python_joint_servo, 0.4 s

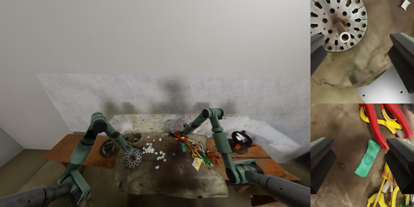R joints 133 -89 -79 -86 13 106 -15, 656 -239 151, 33 17 -93, 46 -89 0, 50. L joints 52 100 -73 -107 -29 122 -24, 493 173 177, 7 -32 -95, -53 -82 24, 61. Torso joints 395. Base. Camera 98 0 805, 85 0 -53, 0 -100 1
right.servo_j([2.313, -1.555, -1.387, -1.500, 0.221, 1.854, -0.267])
right.gripper.move(0.050)
left.servo_j([0.903, 1.754, -1.275, -1.869, -0.503, 2.129, -0.421])
left.gripper.move(0.061)
torso.move(0.395)
base.move(0.000, 0.000, 0.000)

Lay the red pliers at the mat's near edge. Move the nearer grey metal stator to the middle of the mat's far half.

right.gripper.move(0.052)
left.gripper.move(0.064)
base.move(0.019, 0.005, 0.002)
